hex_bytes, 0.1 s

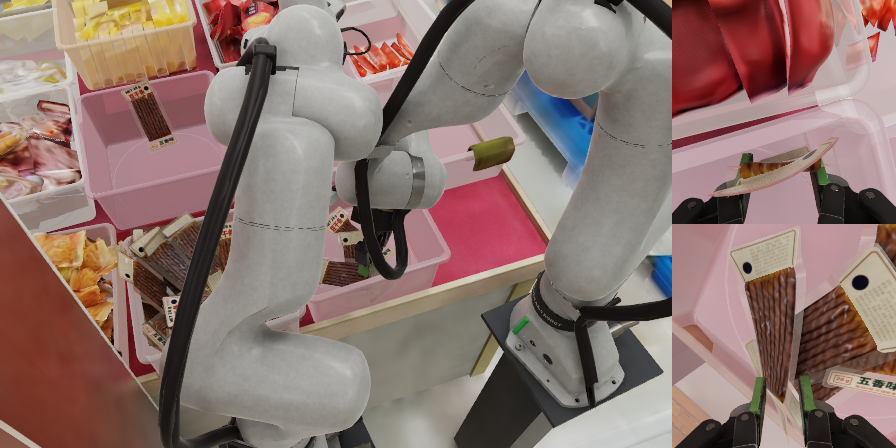R 70 1043 637, -17 94 -30, 50 35 79, 30. L -34 923 1084, 9 93 36, 98 -14 12, 50. Camera 1113, 0 82 58, 100 0 0

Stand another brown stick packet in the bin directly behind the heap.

800800800800800800A87800800800800800800DCE
